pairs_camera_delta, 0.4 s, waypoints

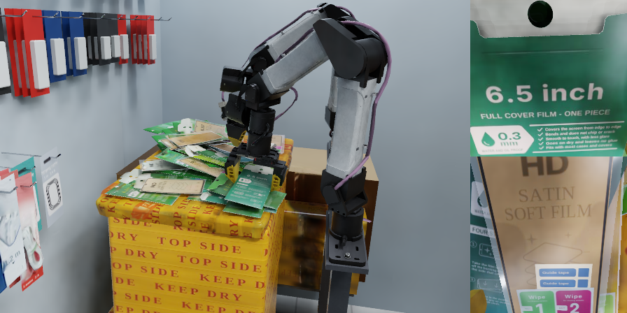R 31 -46 1282, -16 95 26, 59 -12 80, 85. L 47 65 1062, -10 91 40, 96 19 -22, 89. Camera 513, 0 -92 -39

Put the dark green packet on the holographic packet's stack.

R: position x=-7 y=+0 z=-6 rotation rx=-1.5 ry=-1.9 rz=+1.2 grip=+1 | L: position x=+1 y=+0 z=+0 rotation rx=+0.2 ry=-0.4 rz=-0.4 grip=-3
